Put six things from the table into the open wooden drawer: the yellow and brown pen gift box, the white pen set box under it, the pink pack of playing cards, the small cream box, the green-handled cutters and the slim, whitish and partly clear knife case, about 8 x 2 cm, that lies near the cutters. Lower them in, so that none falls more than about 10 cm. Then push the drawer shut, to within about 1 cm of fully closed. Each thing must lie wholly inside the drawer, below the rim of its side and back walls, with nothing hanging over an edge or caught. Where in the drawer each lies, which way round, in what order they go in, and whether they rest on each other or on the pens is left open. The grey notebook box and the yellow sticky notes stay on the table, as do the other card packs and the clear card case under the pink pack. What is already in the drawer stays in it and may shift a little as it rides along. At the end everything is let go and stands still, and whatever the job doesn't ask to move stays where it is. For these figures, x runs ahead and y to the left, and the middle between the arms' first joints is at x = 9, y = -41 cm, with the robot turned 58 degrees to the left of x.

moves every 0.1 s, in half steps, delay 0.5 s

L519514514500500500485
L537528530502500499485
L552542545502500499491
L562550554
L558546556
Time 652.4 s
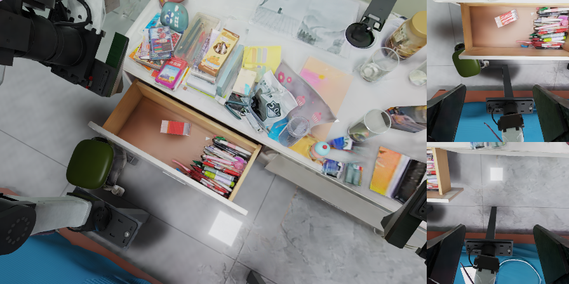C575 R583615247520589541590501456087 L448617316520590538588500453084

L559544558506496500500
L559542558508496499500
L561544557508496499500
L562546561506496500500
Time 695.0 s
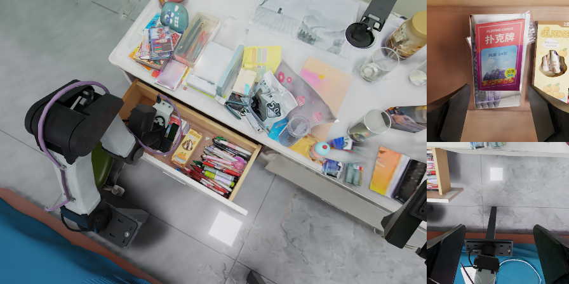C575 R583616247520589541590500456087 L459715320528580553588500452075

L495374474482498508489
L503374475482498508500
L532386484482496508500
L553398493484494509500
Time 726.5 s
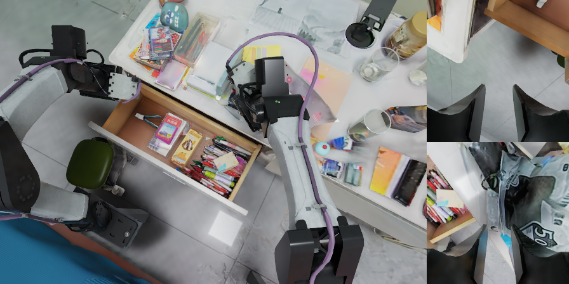C575 R528673318488590542582485555030 L422678343514592536486538409036

L496468491
L497468493
L497468493
L495468493
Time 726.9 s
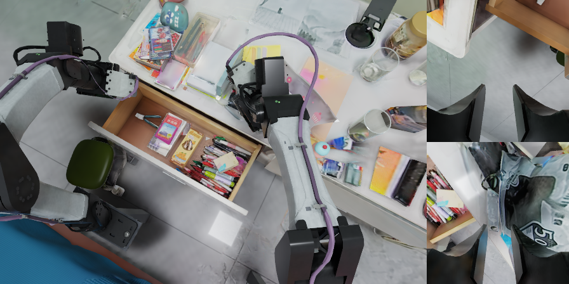C575 R528673318488590542582485555030 L420676343514592536487538408036

L496472495
L497486497
L498500494
L498504496
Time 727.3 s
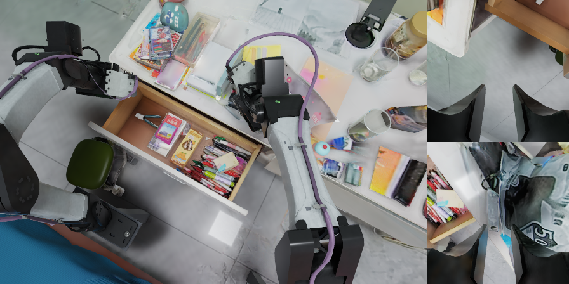C575 R528673318488590542582485555030 L420676343514592536487538408036

L497504499
L497504499
hold
hold
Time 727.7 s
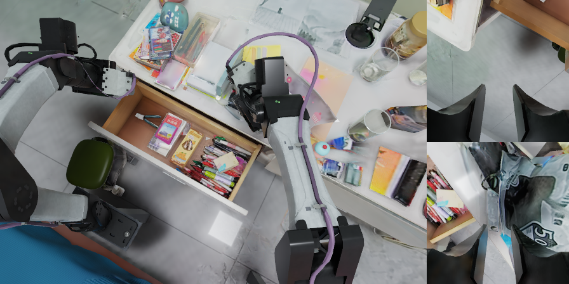C575 R528673318488590542582485555030 L420672343514592538487540409036

hold
hold
hold
hold
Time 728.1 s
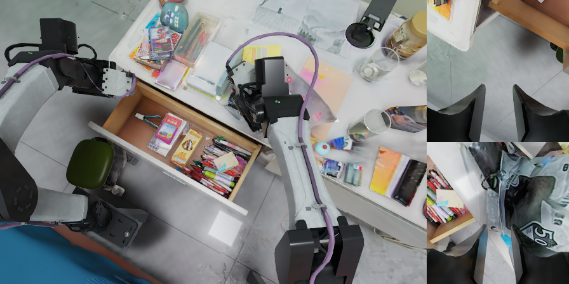C575 R528673318488590542582485555030 L420672342513592538488539409036

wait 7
R495524498494502500500
R491546495489506500500
R492568492485506500500
R493582490480506500500
R493572490482504499500
R495558493487504499500
R497536497493502499500
R496522500
R496516500
R496516502
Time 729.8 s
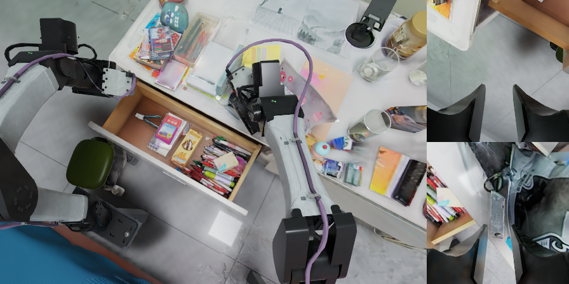C575 R528683317488593535583490554029 L420672342513592538488539409036

R496516502
R496516502
R496516502497502499477
R496516502497502499477
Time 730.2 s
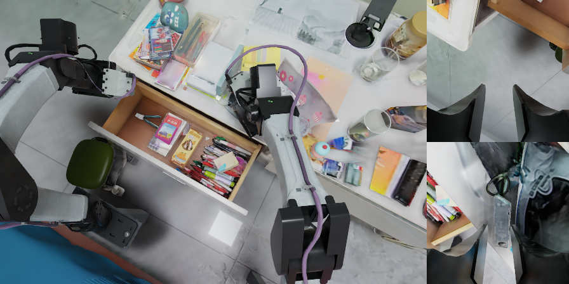C575 R528686316488594533583491554029 L420672342513592537488539409036

R496514502497502499488
R496514502497502499490
R496514500497500499490
R497514497496500500490
R499504492
R502494488
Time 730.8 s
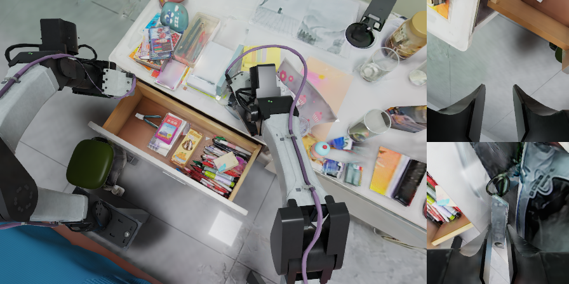C575 R528686316489594533584491554017 L420672342513592537488539409036

R502478480
R504462474
R506440469
R510418461
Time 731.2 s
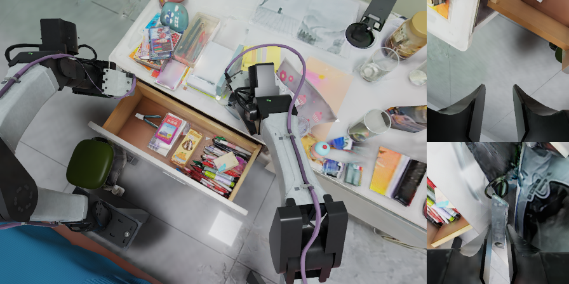C575 R528686317490594534584490553017 L420672342513592537488539409036

R508418462
R508420473
R505422487507500501490
R506426493510498502490
R505428496510498502490
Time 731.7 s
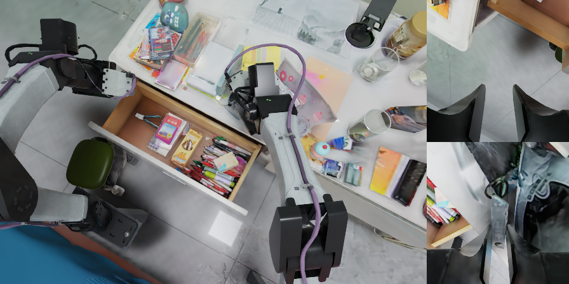C575 R528686316490594531584491553017 L420672342513592537488539409036

R505428496510498502490
R506436498510500502490
R504450500509500501490
R503472501
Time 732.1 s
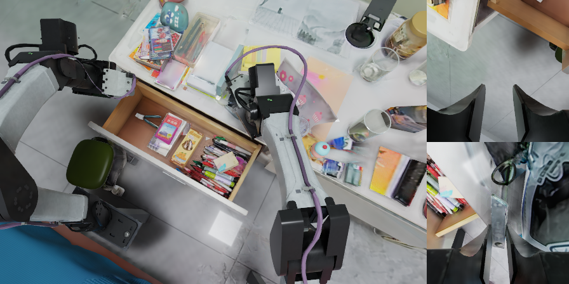C575 R528684313490596528584493554017 L420672342513592537488539409036

R500494500
R500506500
R500506500
R500506500
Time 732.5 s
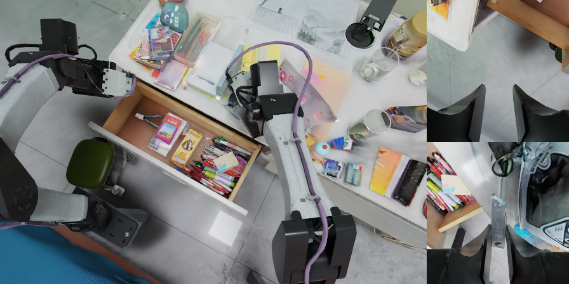C575 R528675312490594532584491553017 L420672342513592537488539409036

R500506500
R500506500
R500506500
R500506500
R499506498
R501506497
R499506498
R501506497
R499506498
R502506499
R499506498
R499506498
R475504493502504504490
R451504488505510507490
R429500486513516510490
R407480496523520512490
R404460508530522514490
R408456519534526514490
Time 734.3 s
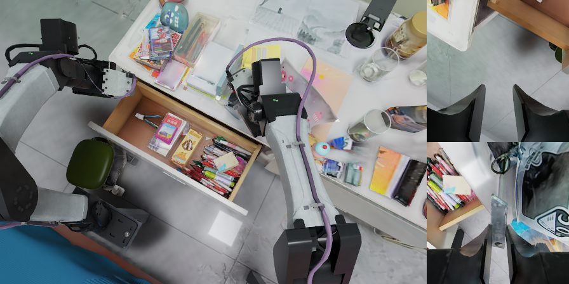C575 R528675312490594532584491554017 L420672342513592537488539409036

R412466518533530512490
R412476513531532513490
R415494514531530513490
R420508516531528513490
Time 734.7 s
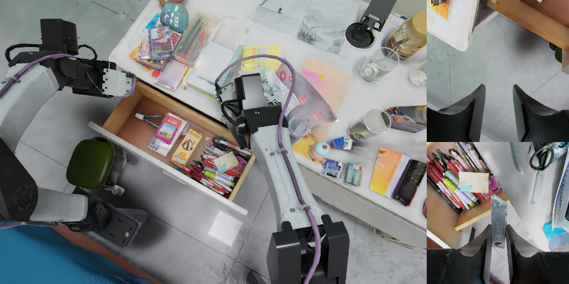C575 R515680304488594531587495549017 L420672342513592537488539409036

R429516521531528513490
R447528529531524511490
R461540536528520510490
R472558536524518510490
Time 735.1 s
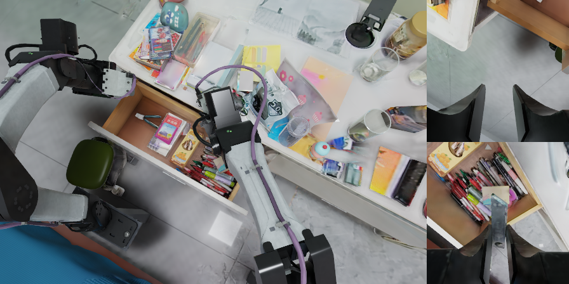C575 R502683301489591539591494541017 L420672342513592537488539409036

R480574535518514507490
R484592529513510505490
R486594523512508503490
R485562526513506505490
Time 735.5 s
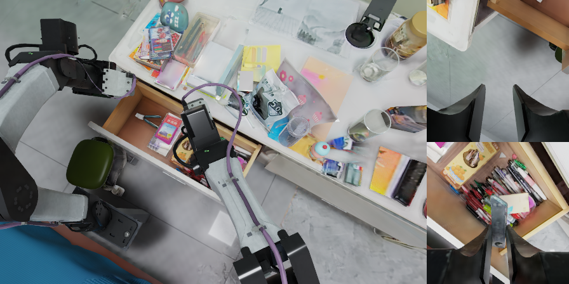C575 R495689299490588546594493534017 L420672342513592537488539409036

R485558526513504505490
R484562529515504505490
R486582523512504503490
R489598515510504502490
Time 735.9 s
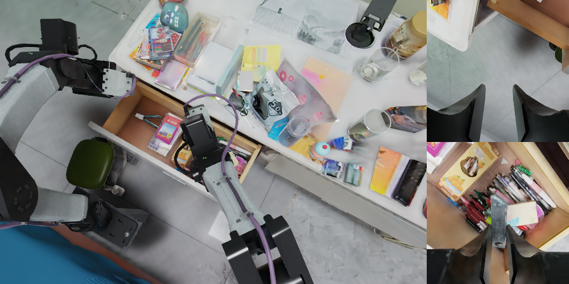C575 R495702300491587548595493530017 L420672342513592537488539409036

R491598515510504502490
R488568518510504504490
R487548521512504503490
R486538523513504505490
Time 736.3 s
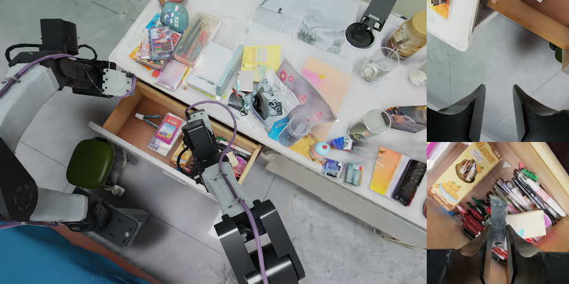C575 R494714301490586550595494530017 L420672342513592537488539409036

R486526523512504503490
R488520518510504504490
R488508518510504502516
R487502521510504504516
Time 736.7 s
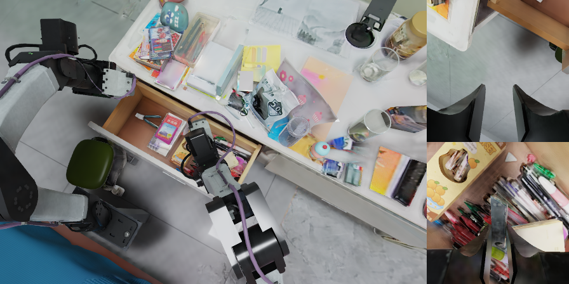C575 R495725300491587549595493530017 L420672342513592537488539409036

R488504518508504503513
R489504515508504503500
R490504513507504501500
R492502512505504502500
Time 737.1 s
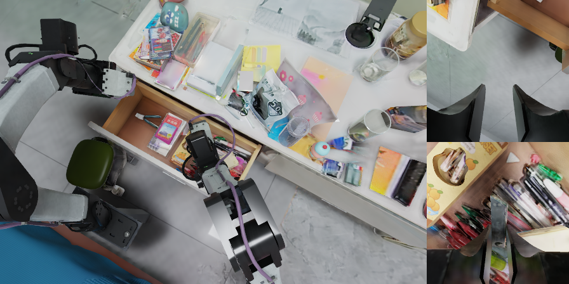C575 R494728301490586550595494530019 L420672342513592537488539409036

R494470511
R498438510
R498398505
R499356503
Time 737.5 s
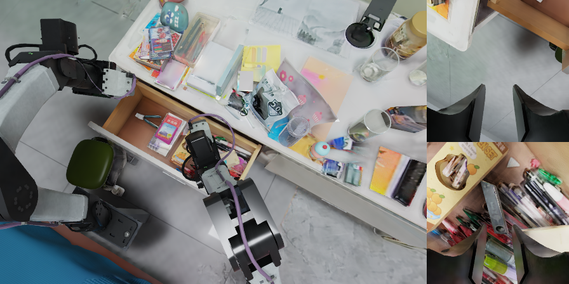C575 R494729301490585552596494529032 L420672342513592537488539409036

R497330488502506504500
R498330464497512503500
R502354432491520504500
R507378408484524504500
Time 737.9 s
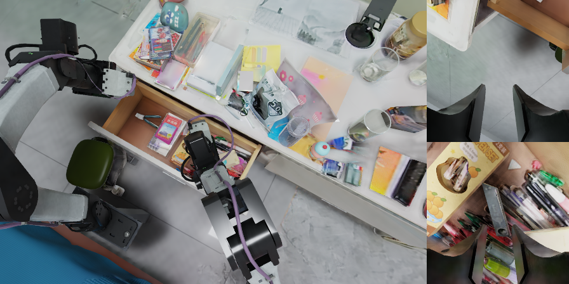C575 R493727302490585552596494528032 L420672342513592537488539409036

R517430417483520501500
R523466441484514498500
R526494459485508495500
R526502463486504493500
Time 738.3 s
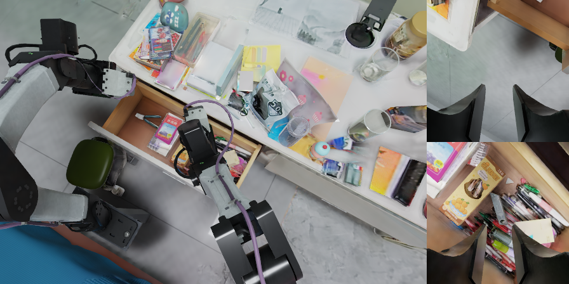C575 R489700304488580559597497523032 L420672342513592537488539409036

R522498469489502494500
R521496472491502495500
R517494478494500496500
R512488488
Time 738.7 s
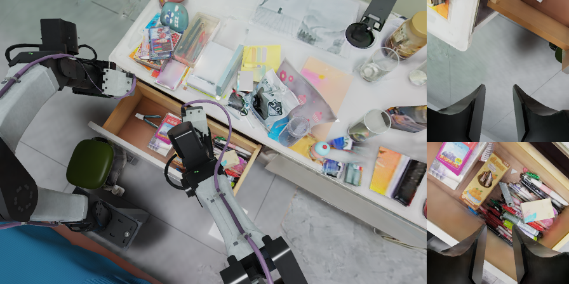C575 R489691298491581557599500516032 L420672342513592537488539409036

R504486498
R501490502
hold
hold
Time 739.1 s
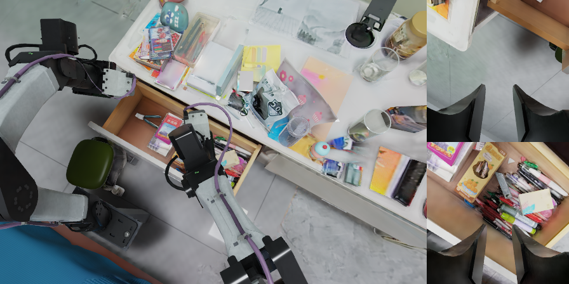C575 R491692294493584553599499515032 L420672342513592537488539409036

hold
R491502478503506501495
R482502453504512500495
R471500432509520501489
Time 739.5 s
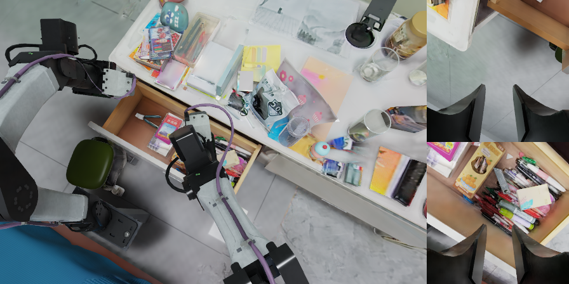C575 R491690294493584553599499515032 L420672342513592537488539409036

R457494429512524503492
R461490445516524506495
R466490449516528508491
R469494448518532507491
R464494441518532506494
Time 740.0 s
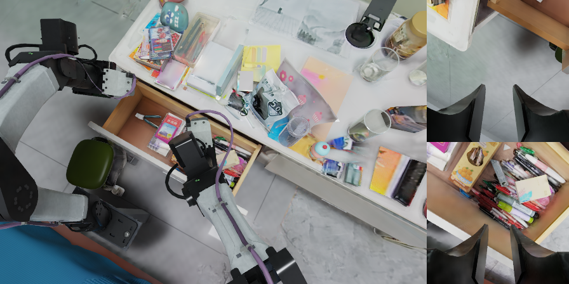C575 R491692286497585552599496512024 L420672342513592537488539409036

R467512438519532505495
R476528438519532503500
R488540440518532501500
R497558467519526503500
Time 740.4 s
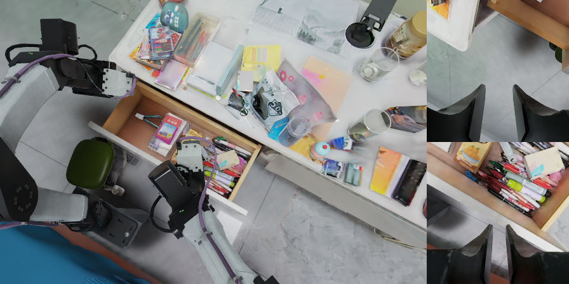C575 R485691272503582557600495502011 L420672342513592537488539409036

R506580489520520502500
R513598501517516499500
R521592524519512499500
R521576545523506503500
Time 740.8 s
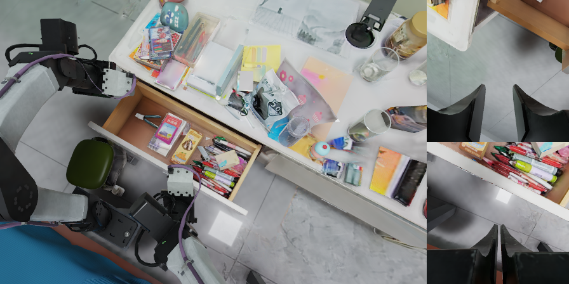C575 R480694260508578562600496491003 L420672342513592537488539409036

R516550548522504506500
R523532555519502503500
R526518563516502502500
R532514565515500500500
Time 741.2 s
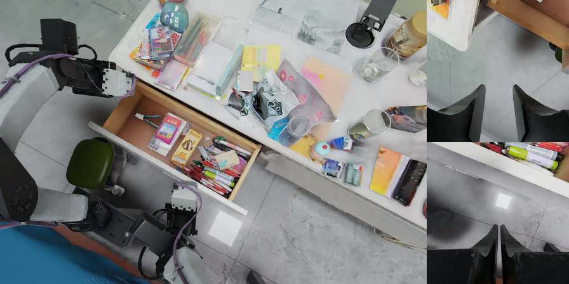C575 R484707258514574566599494485003 L420672342513592537488539409036

R536516561516500496500
R538518564517498493500
R538516571518498492500
R548512584521500493500
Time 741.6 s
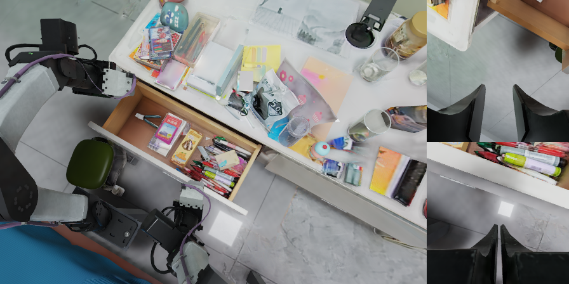C575 R486710264513570570599499483003 L420672342513592537488539409036

R561506603527504493500
R557500595527506493500
R558498597527508493500
R556494598526506494500
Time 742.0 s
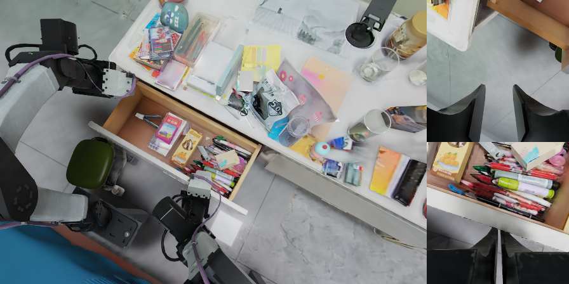C575 R491712271513566574599499484003 L420672342513592537488539409036

R547494591524506494500
R551492600524506494500
R554492607526506495500
R549492601524506496500
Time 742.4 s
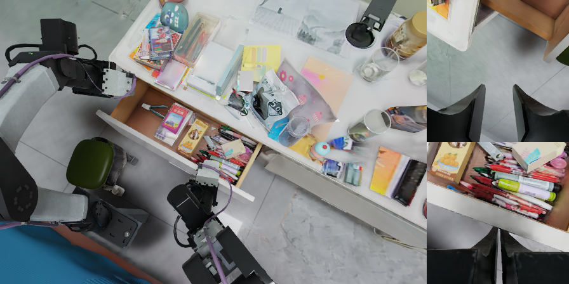C575 R498713282514561578599499484003 L420672342513592537488539409036

R550490603523506497500
R546488598523504497500
R541488587521504498500
R536488580522504500500
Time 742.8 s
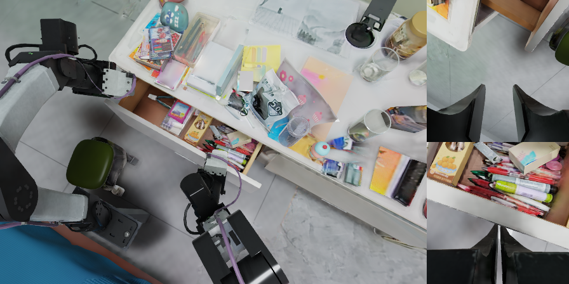C575 R503714291515557581599497483003 L420672342513592537488539409036

R533488573519504499500
R529488568519504499500
R527488565520504500500
R523488555518504501500
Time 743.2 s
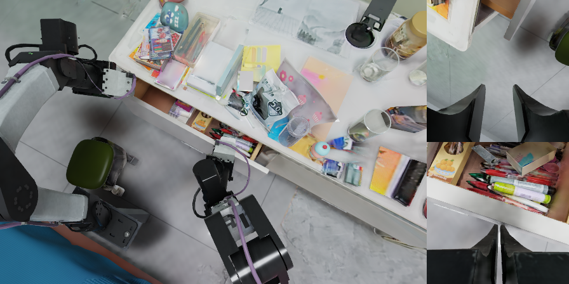C575 R509714301517553583598497482003 L420672342513592537488539409036

R520488552518504501500
R520490552518504501500
R521488554518504501500
R523488555519504503500
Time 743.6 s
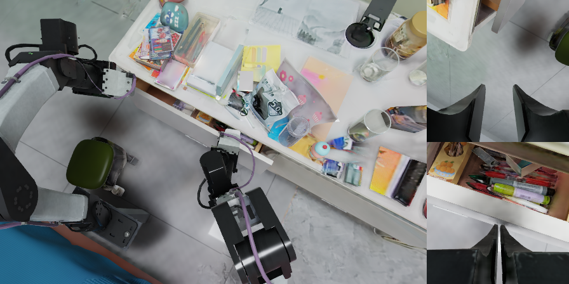C575 R513714307518551584598496482003 L420672342513592537488539409036

R523488555519504503500
R521488550519504503500
R517488545518504501500
R515488541516504502500
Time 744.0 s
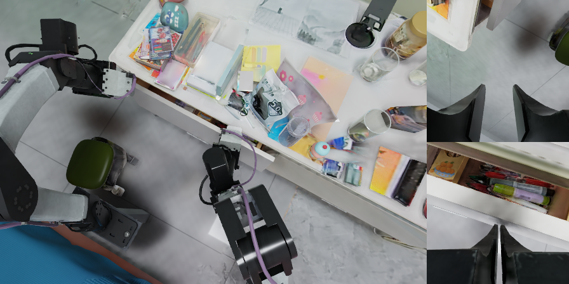C575 R514714309518551584598495482003 L420672342513592537488539409036

R514488539516504502500
R514488539516504502500
R514488539516504502500
R513486536516504502500
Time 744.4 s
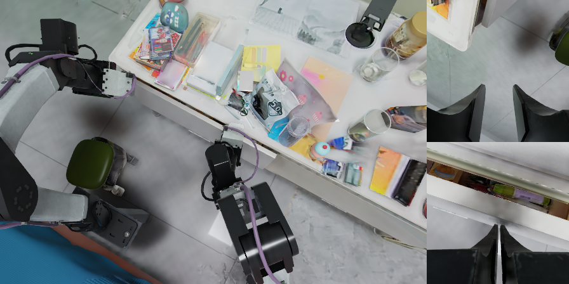C575 R515714311518550585598496481003 L420672342513592537488539409036

R509482527514502503500
R504484520514502503500
R503484518512502503500
R493482499512502503500
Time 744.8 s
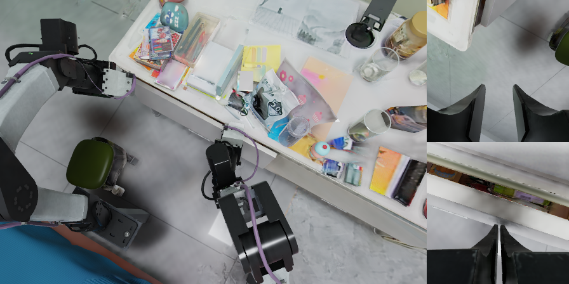C575 R515715313519549585598496481003 L420672342513592537488539409036

R483478479512502503500
R471464456510502502540
R458454435503502503540
R456452447502500506540
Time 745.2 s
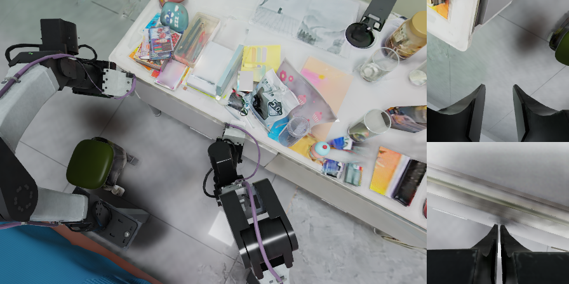C575 R516715314518548586598496481003 L420672342513592537488539409036

R452424457499500509540
R463418453488500507537
R471418443478500505518
R470424439474498505500
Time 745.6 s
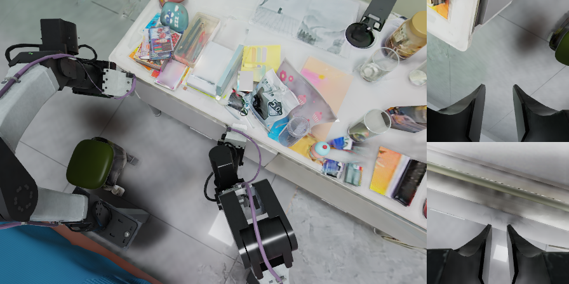C575 R517714309521547586598494479042 L420672342513592537488539409036

R479470439473498503500
R485512443473498498500
R487530453478496499500
R484526461482496499500
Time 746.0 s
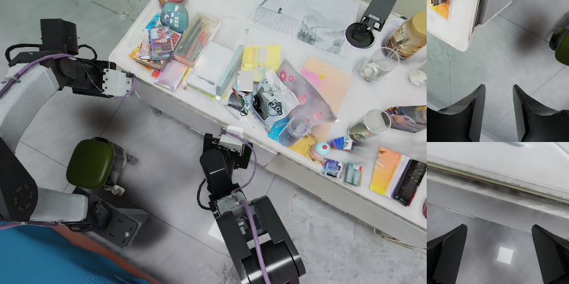C575 R511698308520544587598500478085 L420672342513592537488539409036

R480516467487496501500
R479514472490496502500
R482508477492496501500
R491504484
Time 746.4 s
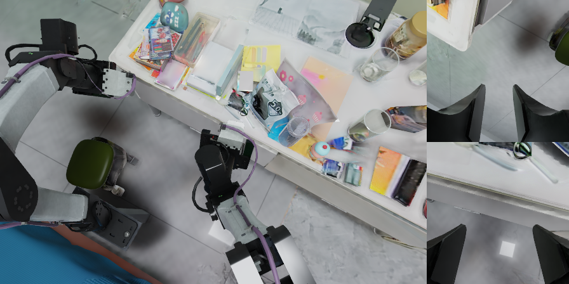C575 R511692305520550584597499477086 L420672342513592537488539409036

R498500490
R498496494
R498498496
R498502496
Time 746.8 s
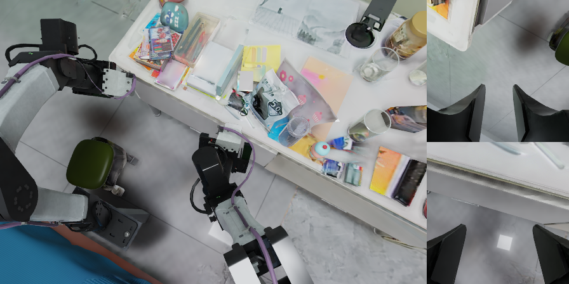C575 R509695302520554582598497478086 L420672342513592537488539409036

R498504496
hold
hold
hold
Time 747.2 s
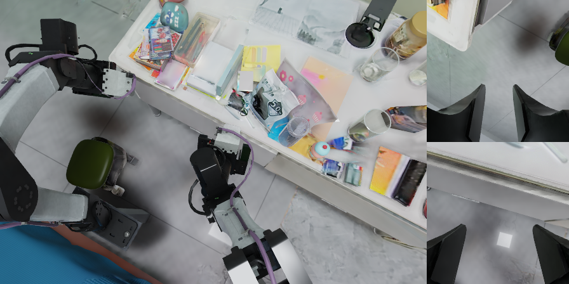C575 R509694301520554582598498478086 L420672342513592537488539409036

hold
hold
hold
hold
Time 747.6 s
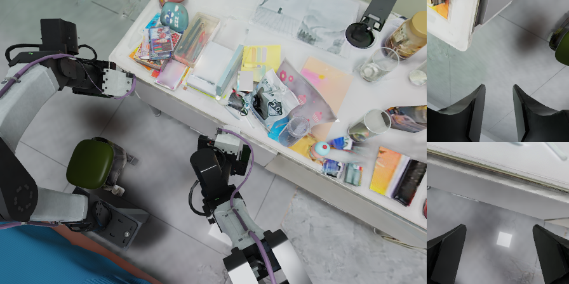C575 R509694300519555581598497478086 L420672342513592537488539409036

hold
hold
hold
hold
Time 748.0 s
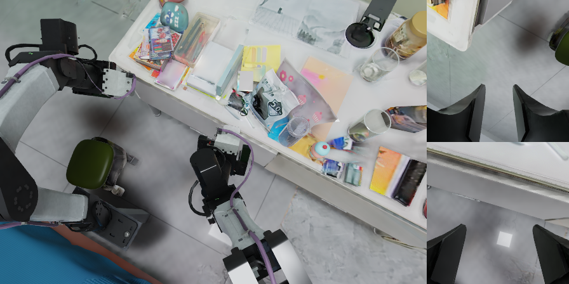C575 R509694300519555581598498479086 L420672342513592537488539409036

hold
hold
hold
hold
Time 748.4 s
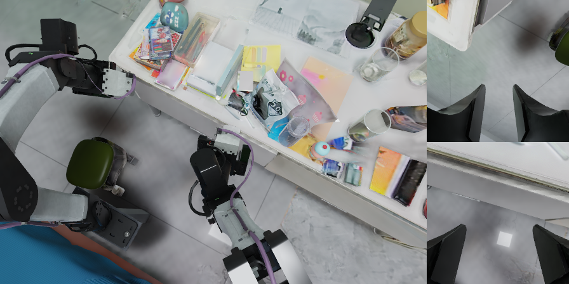C575 R509694300519555581598498479086 L420672342513592537488539409036

done
